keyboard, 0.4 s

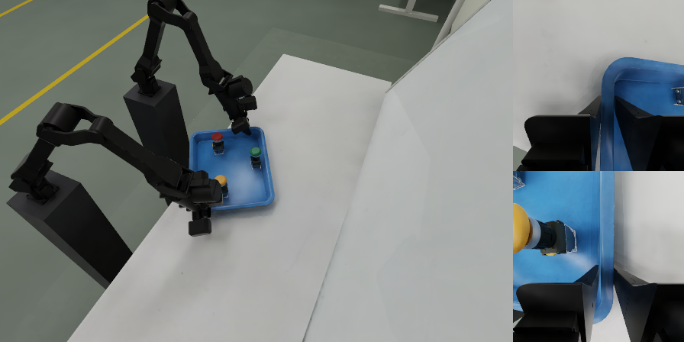R -143 846 511, 30 91 28, 11 25 -96, 14. L -29 849 848, 47 86 -18, 12 -27 -96, 14. Camera 874, 0 79 61, 100 0 0

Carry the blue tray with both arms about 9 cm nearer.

R> d1 z27 L> d1 r1 w2 z27
